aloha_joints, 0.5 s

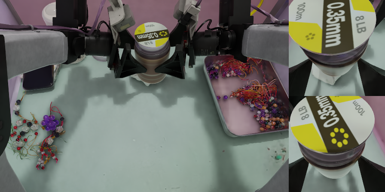R joints 1 110 66 -10 -68 -49, 400 -58 97, 20 93 -30, 97 -22 -5, 85. L joints -10 112 67 1 67 38, 401 -1 94, 13 -95 -28, -99 -15 7, 78. Camera 46 13 562, 45 -4 -89, -4 -100 3
[-0.168, 1.959, 1.170, 0.014, 1.162, 0.656, 0.89, 0.023, 1.914, 1.148, -0.175, -1.187, -0.851, 0.98]

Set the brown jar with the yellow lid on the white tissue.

[-0.141, 1.974, 1.142, 0.092, 1.181, 0.664, 0.81, 0.042, 1.971, 1.173, -0.095, -1.250, -0.855, 0.81]
